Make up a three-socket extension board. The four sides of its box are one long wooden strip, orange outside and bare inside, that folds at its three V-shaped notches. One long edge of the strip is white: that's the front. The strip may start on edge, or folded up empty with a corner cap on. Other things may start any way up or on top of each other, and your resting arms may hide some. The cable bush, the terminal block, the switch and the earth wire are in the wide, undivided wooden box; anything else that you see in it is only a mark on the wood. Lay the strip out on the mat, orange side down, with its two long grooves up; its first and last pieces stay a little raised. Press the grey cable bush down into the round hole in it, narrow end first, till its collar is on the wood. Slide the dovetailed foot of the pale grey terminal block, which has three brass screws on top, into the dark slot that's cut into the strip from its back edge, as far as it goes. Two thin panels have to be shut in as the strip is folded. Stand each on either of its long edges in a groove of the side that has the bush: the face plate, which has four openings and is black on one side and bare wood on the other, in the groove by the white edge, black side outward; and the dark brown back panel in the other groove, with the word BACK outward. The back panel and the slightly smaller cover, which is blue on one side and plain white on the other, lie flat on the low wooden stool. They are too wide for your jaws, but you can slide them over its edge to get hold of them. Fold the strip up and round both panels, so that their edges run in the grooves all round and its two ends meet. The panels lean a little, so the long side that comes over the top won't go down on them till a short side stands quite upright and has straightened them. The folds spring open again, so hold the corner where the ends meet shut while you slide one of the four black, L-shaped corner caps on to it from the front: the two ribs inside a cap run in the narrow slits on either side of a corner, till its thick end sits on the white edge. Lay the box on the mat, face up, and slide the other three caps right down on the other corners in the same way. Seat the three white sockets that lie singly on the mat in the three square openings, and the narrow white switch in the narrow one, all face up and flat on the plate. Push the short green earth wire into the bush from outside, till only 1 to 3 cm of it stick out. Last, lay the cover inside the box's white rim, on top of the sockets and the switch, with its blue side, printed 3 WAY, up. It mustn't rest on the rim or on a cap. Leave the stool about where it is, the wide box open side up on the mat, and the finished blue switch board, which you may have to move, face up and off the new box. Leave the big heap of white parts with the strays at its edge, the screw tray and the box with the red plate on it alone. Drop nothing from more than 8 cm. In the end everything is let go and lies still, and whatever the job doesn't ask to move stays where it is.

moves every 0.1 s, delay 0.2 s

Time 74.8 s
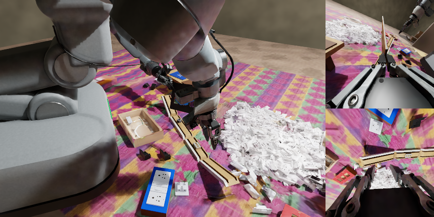C531 R542626396520598506468500595045e499509317 L518629506551527418427464442004e422539556

L498496487509510495498e499495504
L500496486510510495498
L500496486512511494498
L499497483513512494498
